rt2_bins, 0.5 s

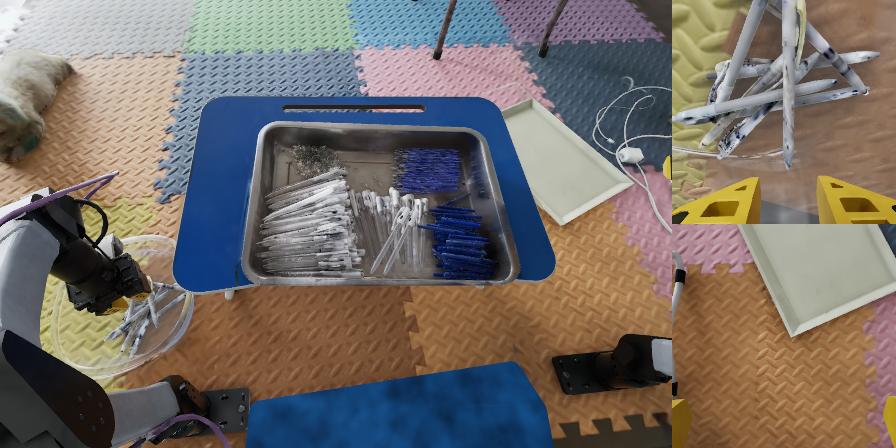R 273 -439 91, 47 2 -88, 1 -100 -1, 93. L 196 497 -127, -11 -7 -99, 46 -89 1, 24. Camera 20 170 474, 45 -8 -89, -9 -99 5

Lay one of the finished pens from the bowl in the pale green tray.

0 128 128 128 128 128 128 0 128 128 128 128 128 128 193
